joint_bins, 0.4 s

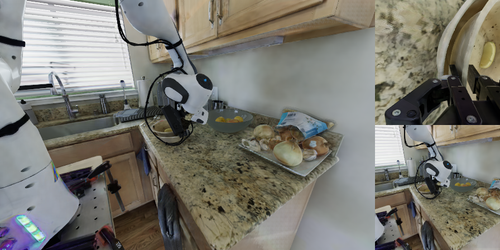R joints 5 24 5 -131 69 139 -52, 489 191 69, 0 63 -78, -1 78 63, 20. Camera 169 -395 366, 51 78 -36, 83 -56 -4

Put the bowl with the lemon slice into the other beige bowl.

121 110 122 122 111 115 138 57
